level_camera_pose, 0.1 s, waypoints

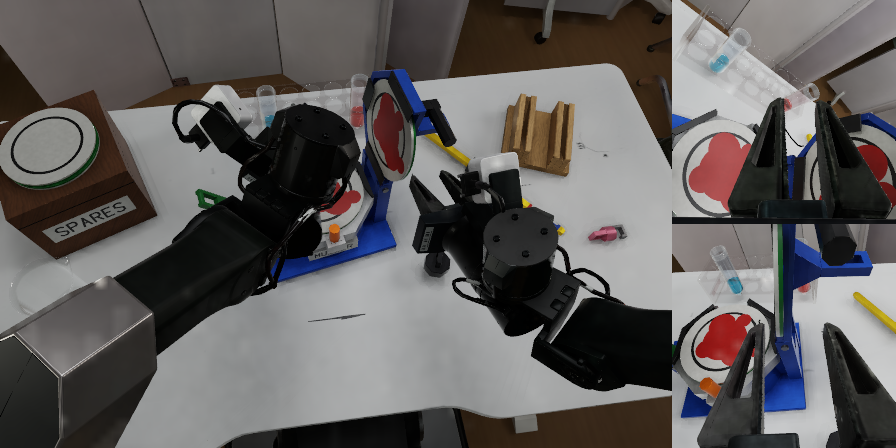R 113 500 305, -34 27 90, 94 16 31, 34. L -57 462 368, -8 37 93, 70 -64 32, 20. Camera 721, 0 89 45, 100 0 0
R528625326466527590594516531034 L486615342492537593570436532020

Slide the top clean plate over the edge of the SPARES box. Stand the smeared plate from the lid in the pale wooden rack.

R526624327465526590594517531034 L456619350482546587578453541011
